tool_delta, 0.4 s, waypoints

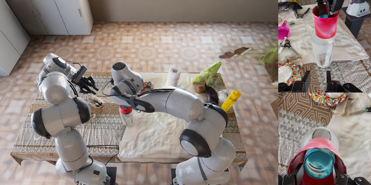R -104 946 569, 1 100 -1, 96 -1 28, 53. L -313 928 654, 70 67 -25, -34 0 -94, 31. Camera 1253, -1 82 57, 100 2 0

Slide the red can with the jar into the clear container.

R514495505502501502522 L500500500500500500499
